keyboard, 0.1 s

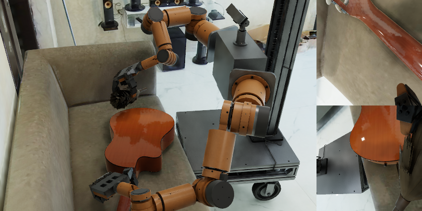R -170 1079 1674, 29 87 -40, 54 -50 -68, 54, tips -85 -66 155, -123 -145 143, -91 -155 144, -37 -90 42, -19 -109 34. L -158 1221 1053, 43 90 -6, -89 44 11, 151, tips -95 47 167, -182 207 116, -158 230 112, -38 90 38, -18 109 35. Camera 1279, 0 56 83, 100 0 0

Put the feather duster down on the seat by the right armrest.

R> a8 f8 w24 e4 l1 x3 L> x1
